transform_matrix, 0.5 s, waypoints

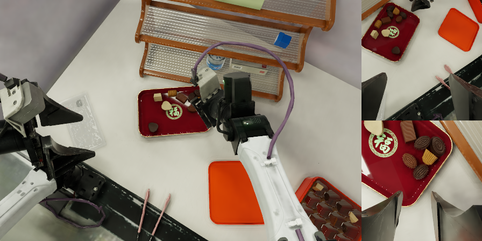R 382 42 100, 26 61 -75, 94 -33 6, 38. L 135 213 319, 70 -56 -44, -50 -83 24, 86. Camera 150 -2 761, 23 14 -96, 51 -86 0
right matrix: 0.213 0.941 0.264 0.382 0.720 -0.334 0.608 0.042 0.660 0.060 -0.749 0.100; gripper: 0.038
left matrix: 0.499 -0.504 0.705 0.135 -0.052 -0.829 -0.556 0.213 0.865 0.241 -0.440 0.319; gripper: 0.086

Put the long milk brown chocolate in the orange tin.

right matrix: 0.066 0.995 0.074 0.399 0.724 -0.099 0.682 0.133 0.686 0.009 -0.727 0.079
